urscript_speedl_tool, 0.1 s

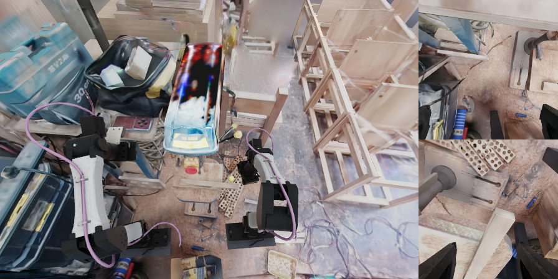R 157 859 348, -20 98 4, 23 9 -97, 51. L -340 640 362, -2 90 44, 100 0 5, 90. Camera 1403, 0 83 55, 100 0 0

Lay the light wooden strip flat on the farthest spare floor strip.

speedl(in_tool([-0.024, 0.003, 0.032, 0.00, -0.04, 0.32]), a=5) # right
rq_move(111) # right
speedl(in_tool([0.000, 0.000, 0.000, 0.00, 0.00, 0.00]), a=5) # left
rq_move(0) # left
